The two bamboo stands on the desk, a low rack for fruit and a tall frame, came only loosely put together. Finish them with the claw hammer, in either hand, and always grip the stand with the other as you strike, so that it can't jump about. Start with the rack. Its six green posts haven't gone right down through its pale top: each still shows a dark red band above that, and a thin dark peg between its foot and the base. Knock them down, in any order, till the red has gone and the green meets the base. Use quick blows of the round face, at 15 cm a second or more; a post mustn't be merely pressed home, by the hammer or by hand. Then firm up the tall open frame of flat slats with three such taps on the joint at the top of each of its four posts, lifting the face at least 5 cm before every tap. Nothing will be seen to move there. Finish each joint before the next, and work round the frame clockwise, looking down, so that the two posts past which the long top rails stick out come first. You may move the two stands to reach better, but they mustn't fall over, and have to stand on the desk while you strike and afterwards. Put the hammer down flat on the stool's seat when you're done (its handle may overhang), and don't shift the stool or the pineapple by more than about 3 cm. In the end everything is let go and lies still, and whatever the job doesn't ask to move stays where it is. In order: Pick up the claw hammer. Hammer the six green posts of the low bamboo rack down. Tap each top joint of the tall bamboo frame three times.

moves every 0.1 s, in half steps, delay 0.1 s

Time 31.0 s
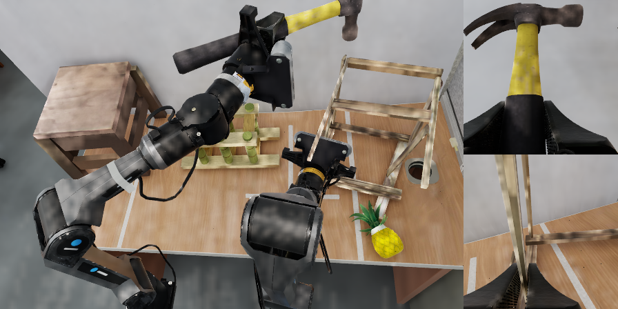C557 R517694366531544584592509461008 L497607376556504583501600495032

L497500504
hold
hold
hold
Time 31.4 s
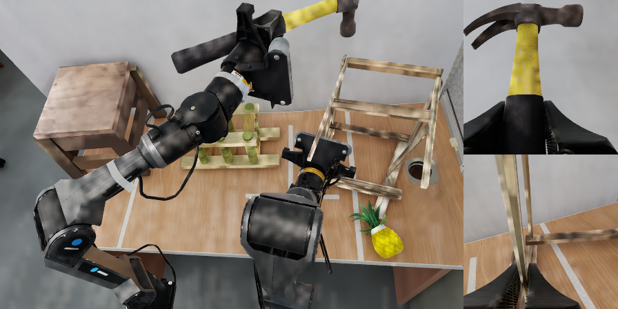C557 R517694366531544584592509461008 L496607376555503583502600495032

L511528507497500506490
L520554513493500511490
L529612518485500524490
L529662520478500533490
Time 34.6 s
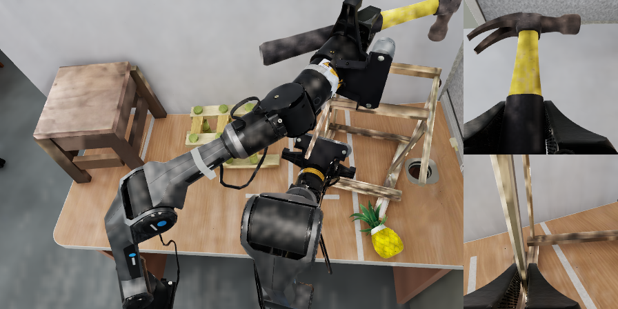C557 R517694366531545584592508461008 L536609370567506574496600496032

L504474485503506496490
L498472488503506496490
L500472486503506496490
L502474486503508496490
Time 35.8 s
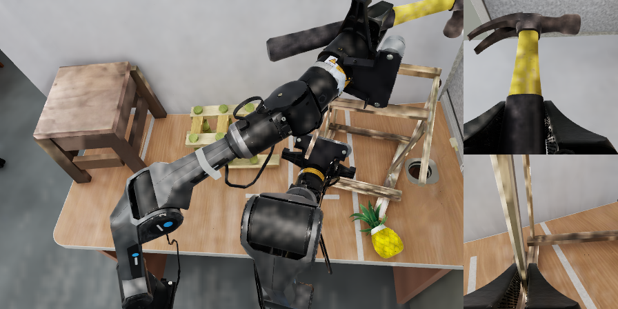C557 R517694366531545584592508461008 L538605368570502572499600498032

L502508502
L500506500
L500502500
hold
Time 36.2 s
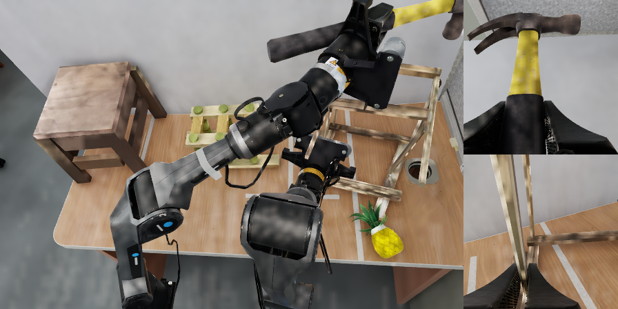C557 R517694366531545584592508461008 L538606368570503572498600498032

hold
hold
L499492494498502500490
L496484488496504499490
L501514490493504507490
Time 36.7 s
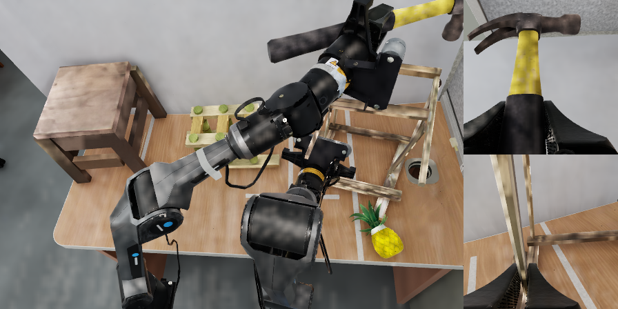C557 R517694366531545584592508461008 L539607368570504571497600498032

L505542491490504513490
L512602500487502526490
L521658507485502536490
L511586505491500519490
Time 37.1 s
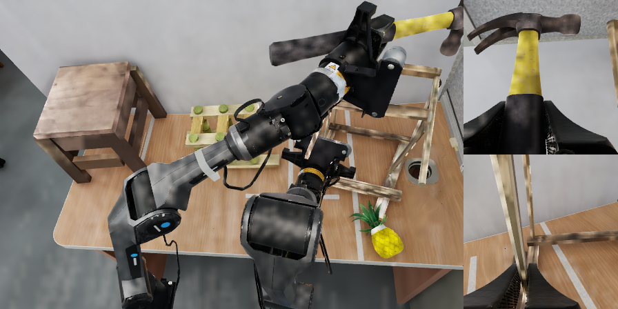C557 R517694366531545584592508461008 L539614366571512569490599493032

L496490503500498498490
L484418502506498481490
L480378499508498473490
L483400496507500477490
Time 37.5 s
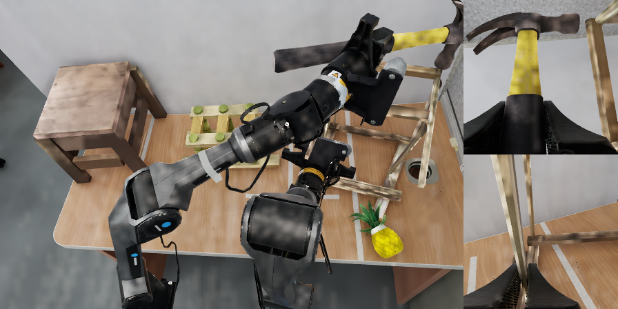C557 R517694366531545584592508461007 L540615366571513569489599493032

L489440495504500485490
L497482496
L506504497
L506506497
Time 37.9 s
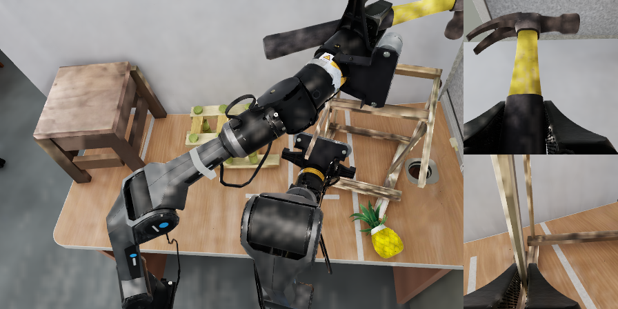C557 R517694366531545584592508461007 L537603366571504570498600496032

L506506497
L504506499
L504506499
L502504502
hold
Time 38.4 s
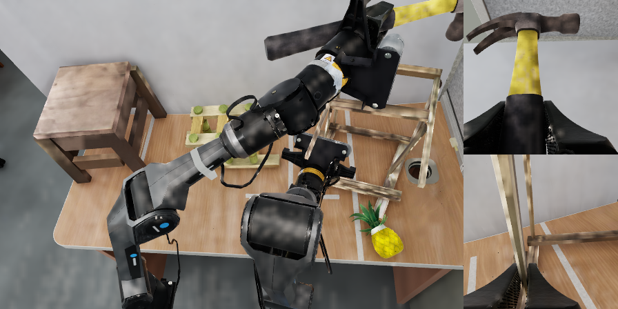C557 R517694366531545584592508461007 L538604366571505570498600495032

hold
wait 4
L502526500497500506490
L506556499496502515490
L517616504490502528490
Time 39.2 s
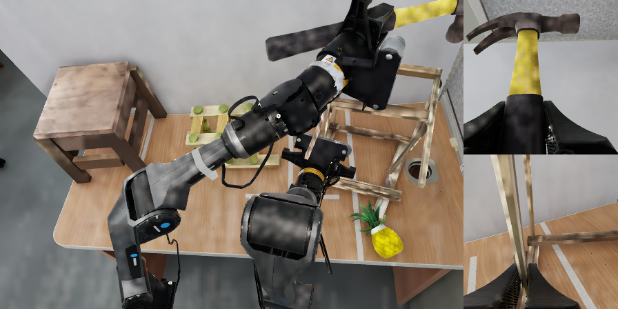C557 R517694366531545584592508461007 L538606366571506570496600495032

L523662507487500538490
L511576505494500517490
L494480503501500496490
L482416502508498483490
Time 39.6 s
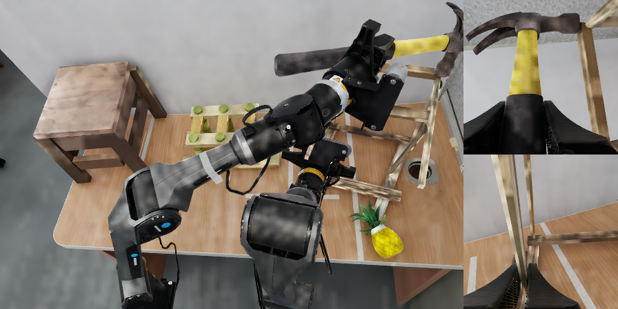C557 R517694366531545584592508461007 L540620365571517568485598490032

L476376499511498474490
L482426500506498483490
L492496501500500500490
L513596504491500521490
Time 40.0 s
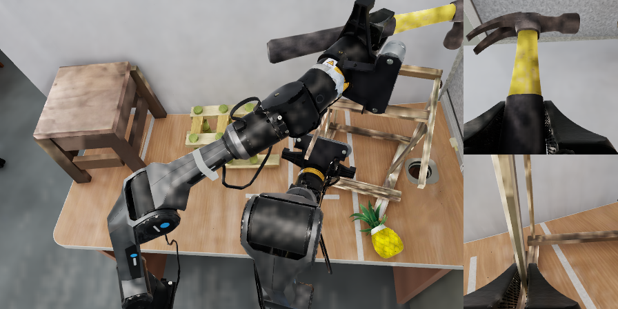C557 R517694366531545584592508461007 L538607366572507569495600495032

L527664508487500538490
L515592506493500521490
L498492502500500498490
L482416502508498483490
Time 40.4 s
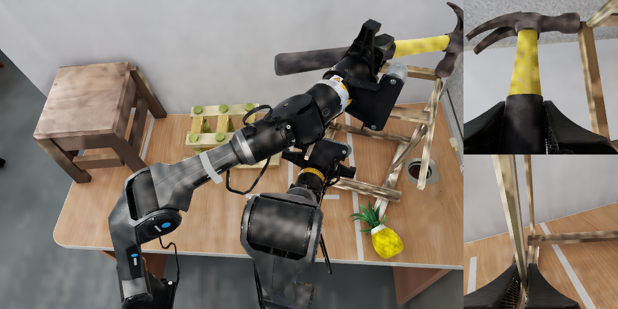C557 R517694366531545584592508461007 L541620365571517568485598490032

L476376499510498472490
L478396499509498477490
L483436496504500485490
L492476497
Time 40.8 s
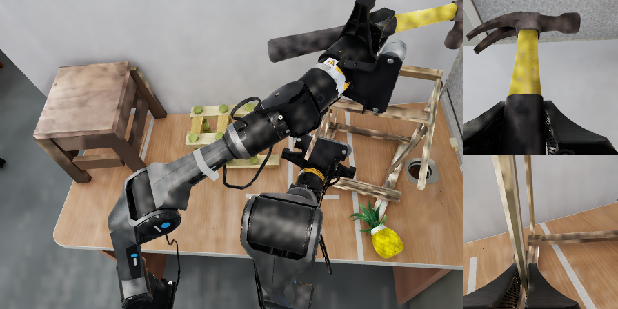C557 R517694366531545584592508461007 L538606366572506569496600495032

L498496498
L500498498
hold
hold
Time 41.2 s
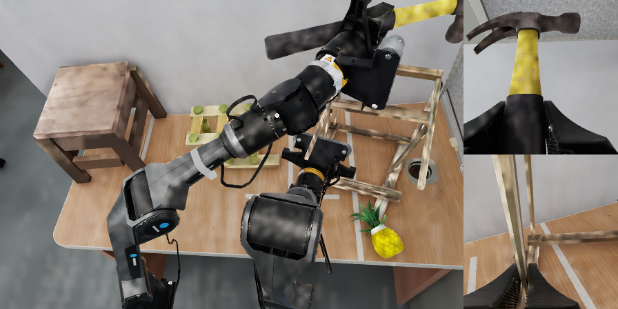C557 R517694366531545584592508461007 L538604366572505569497600495032

hold
hold
hold
R500502500500500500508 L477500507487496496490
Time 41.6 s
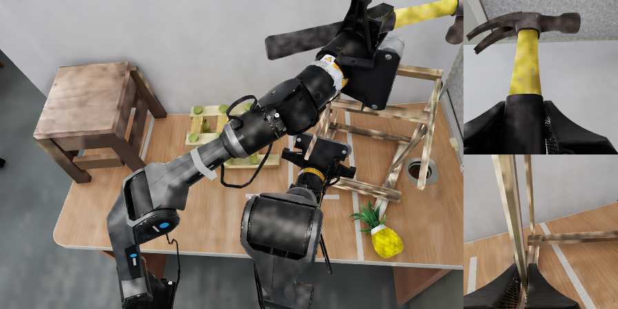C557 R517694366531545584592508461007 L538605366572506569497600495032

L456504516475492491490
R500502500500500500540 L413516530451484484490
R500500500500500500540 L376524541435476481490
R500502500500500500530 L352536542424470476490
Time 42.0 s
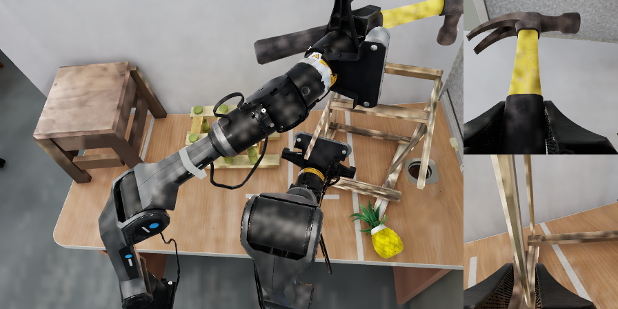C557 R517694366531545584592508461030 L531605367570513570502598479032

R500502500500500500511 L340542538420468476490
R496494486 L336548528424466476490
R491488475 L339550516426468476490
R484478460 L342552507432466477490
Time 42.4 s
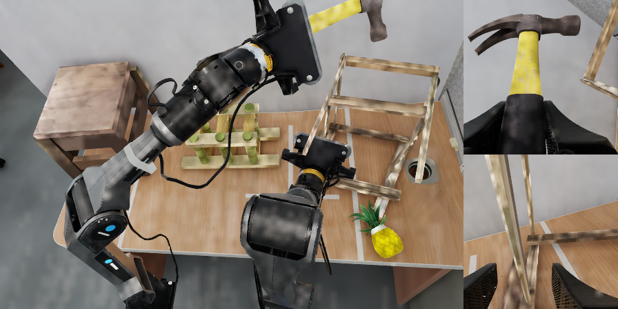C557 R516694365531545584592508461050 L503610373558536574523579444032

R481468448 L343552503439464478490
R481468450 L342550499447460479490
R484474458 L342552497451456478490
R490482473 L342552497457452480490
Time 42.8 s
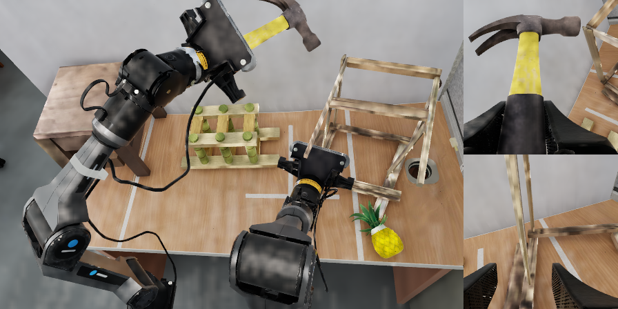C557 R514690357531545584591509461050 L474616373546554571546553429032

R494486483 L342552497463448481490
R497490492 L344554499469444482490
R497492496 L343554501472440484490
R498492498 L343554505478434485490
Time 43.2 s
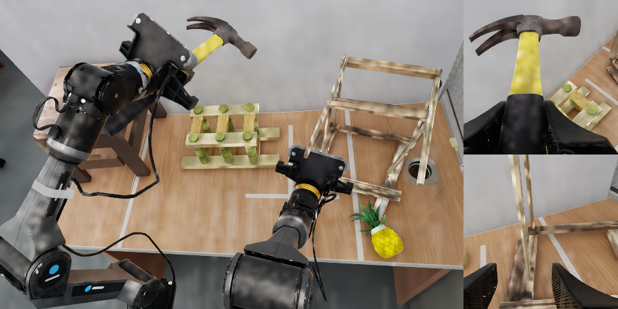C557 R513689354531545583591509461050 L446622371529564571573533440032

R498492500 L342556507482432484490
R500492500 L340556509490430483490
R500492500 L338556514494428485490
R500494500 L345552519500430484490
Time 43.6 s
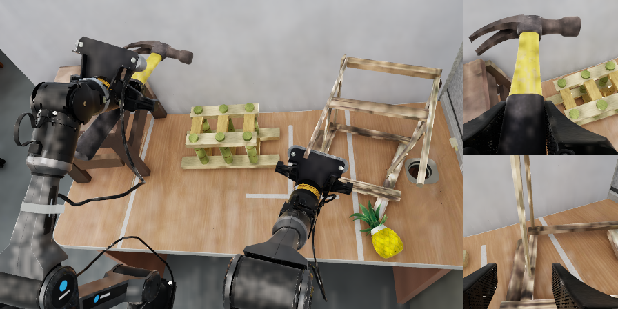C557 R513689354531545583591509461050 L417630370505569572594522472032

L348548526506432483490
L361544533514440484490
L370540540518446483490
L385544548522456483490
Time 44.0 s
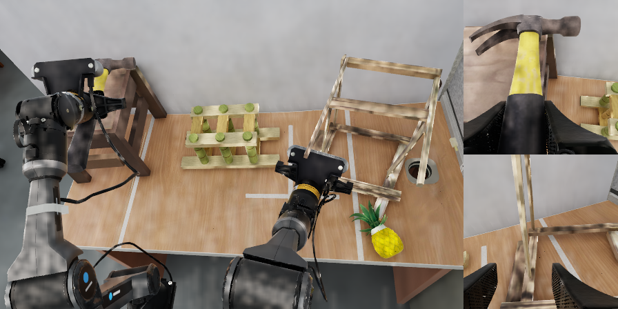C557 R512688354531545584592509461050 L393636371483568571599513511032

L396548552522462483490
L427566544517476488490
L452582533511486492490
L473586522506494497490
